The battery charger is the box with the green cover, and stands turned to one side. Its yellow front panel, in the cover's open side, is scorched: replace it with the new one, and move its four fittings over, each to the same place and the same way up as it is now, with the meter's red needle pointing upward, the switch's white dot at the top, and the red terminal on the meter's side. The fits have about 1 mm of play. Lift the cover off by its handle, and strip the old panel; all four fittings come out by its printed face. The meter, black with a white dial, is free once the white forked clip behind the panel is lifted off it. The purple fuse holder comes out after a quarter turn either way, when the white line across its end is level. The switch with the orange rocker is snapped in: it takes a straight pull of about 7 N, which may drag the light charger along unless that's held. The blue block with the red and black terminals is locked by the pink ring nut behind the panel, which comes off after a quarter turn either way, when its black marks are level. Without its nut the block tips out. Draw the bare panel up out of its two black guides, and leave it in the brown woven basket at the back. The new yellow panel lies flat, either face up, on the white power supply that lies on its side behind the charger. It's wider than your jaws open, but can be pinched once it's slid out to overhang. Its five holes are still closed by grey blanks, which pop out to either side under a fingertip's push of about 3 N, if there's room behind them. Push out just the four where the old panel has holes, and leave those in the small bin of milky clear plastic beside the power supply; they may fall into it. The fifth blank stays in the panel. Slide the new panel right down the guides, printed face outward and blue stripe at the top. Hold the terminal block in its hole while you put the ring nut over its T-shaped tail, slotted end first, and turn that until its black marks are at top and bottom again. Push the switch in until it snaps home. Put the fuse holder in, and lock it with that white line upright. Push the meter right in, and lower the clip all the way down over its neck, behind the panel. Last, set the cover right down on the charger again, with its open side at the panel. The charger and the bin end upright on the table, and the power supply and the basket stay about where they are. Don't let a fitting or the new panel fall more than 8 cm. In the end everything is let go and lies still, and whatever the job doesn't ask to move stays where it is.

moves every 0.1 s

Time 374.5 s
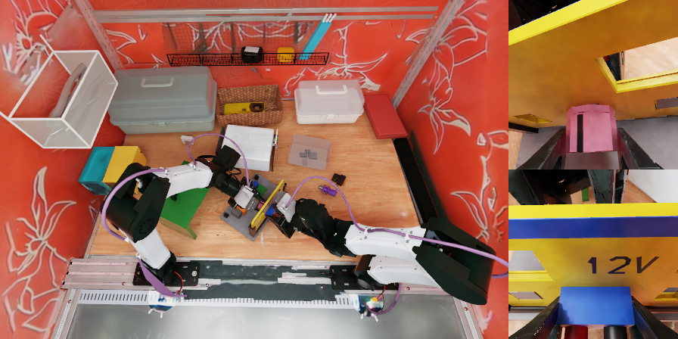C560 R510695322428549549557502582056 L504695328579555472447537423033

R501502500500501499525 L500504502
L498503501
R501499502 L498503501
R501499502 L498503500
R501499502 L498503501
R507494498 L498502500
R513490493 L498500499500500501490
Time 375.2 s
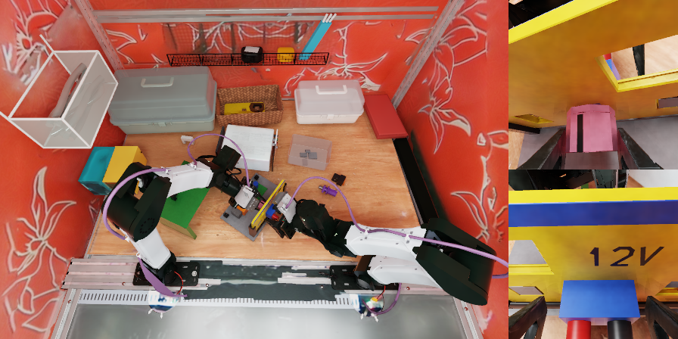C560 R511696321428550548557502582069 L504695329579554472448537423033

R518484489 L498500499
R519481488 L498500499
R519481491 L498500499
R520482493498501496500 L498500499
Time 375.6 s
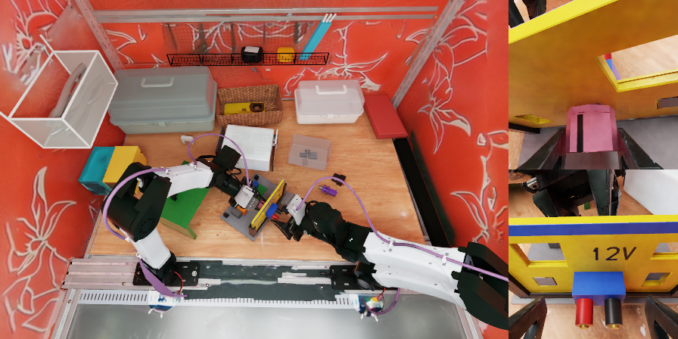C560 R516688318426546550557502582069 L504695329579554472448537423033

R529487507497500494500 L498500499
R536488520497498494500 L498500499
R541486527499497496500 L498500499
R538485520501492498500 L498500499
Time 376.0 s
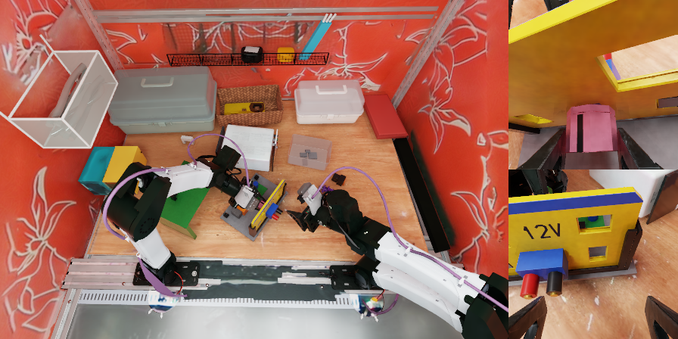C560 R530688325434552554565503576069 L504695329579554472447537424033

R532485513502487500500 L499500499
R530483514503485501500 L499500499
R532482519504484501500
R535482523505483501500
